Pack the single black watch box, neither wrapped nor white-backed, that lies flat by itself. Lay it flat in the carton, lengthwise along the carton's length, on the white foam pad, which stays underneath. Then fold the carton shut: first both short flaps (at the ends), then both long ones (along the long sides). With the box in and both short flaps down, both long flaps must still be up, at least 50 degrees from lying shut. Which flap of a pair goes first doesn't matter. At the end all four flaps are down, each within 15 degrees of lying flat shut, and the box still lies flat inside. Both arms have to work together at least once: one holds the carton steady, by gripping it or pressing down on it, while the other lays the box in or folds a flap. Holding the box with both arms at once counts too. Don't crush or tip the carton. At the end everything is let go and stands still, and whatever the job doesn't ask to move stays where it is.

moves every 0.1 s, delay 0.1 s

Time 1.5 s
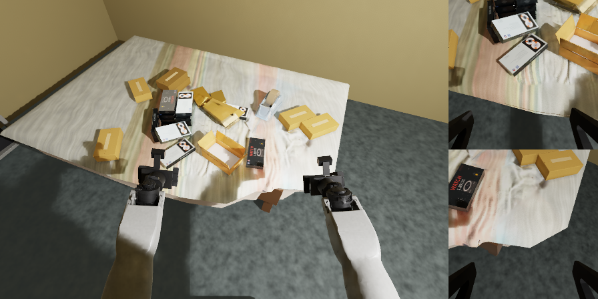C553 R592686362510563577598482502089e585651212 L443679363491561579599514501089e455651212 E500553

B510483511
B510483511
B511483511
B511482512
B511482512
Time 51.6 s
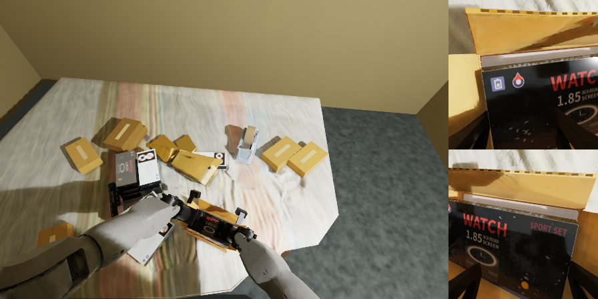C553 R503740324468586540587543476079e573652216 L474744338542590509582467454057e414626257 E500553

R509493502 L490494504
R512488501 L487489504
R520478496505501497500 L479478508505499499500
R526472492510501494500 L470471511510499497500
R536471486514501491500 L459468515514498496500
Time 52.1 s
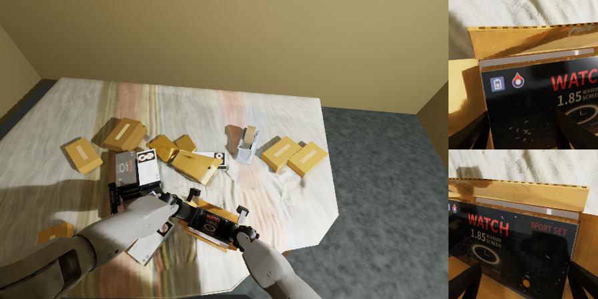C553 R504734324467585542587545477079e575652214 L474740338544589510581465453057e411624256 E500553

R545478478513501489500 L443472517515497498500
R540493483507501491500 L449489509509497502500
R528504491501502494500 L462501503504497505500
R518506501500502495500 L479504502501498505500
R512500506501502496500 L490502503501499503500
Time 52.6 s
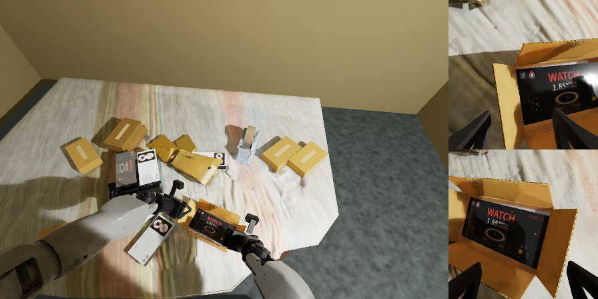C553 R513724317472579555589542486079e587650200 L463727344552582526579467448057e398618250 E500553

R514502505500502496500 L487502505501498504500
R515503504500502496500 L483503505501498504500
R511503502500501497500 L486502503501499503500
R507502502 L491501502
R504501501 L493501501
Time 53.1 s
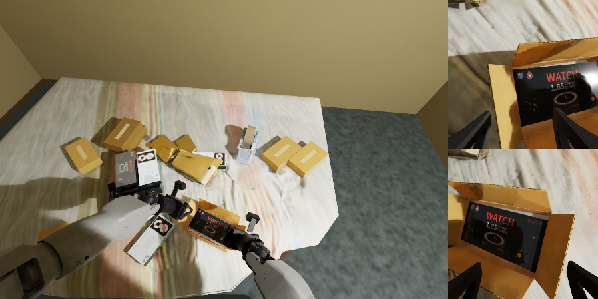C553 R514723318473579556590541485079e587650201 L463727344551582526579468447057e399618250 E500553

R503500501 L496500501
R503501500 L498500501
hold
hold
hold
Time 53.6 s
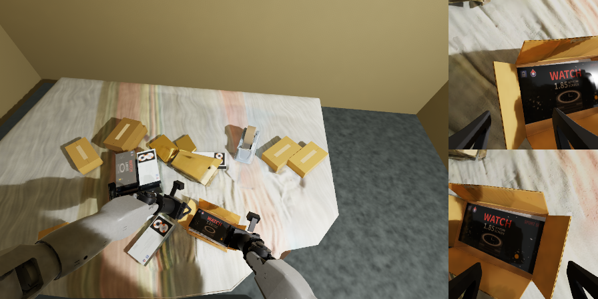C553 R515723318474579556590540485079e587650201 L462728344550582526579468447057e399618250 E500553

hold
R505513497500500501500 L496510503499500500500
R510527494499500502500 L492521505498501499500
R515534492498500502500 L490525507498502499500
R507532497498499502500 L506525503497502498500
R497528502499499504500 L515524501497502498500
R482513511499499504500 L528513494496502497500
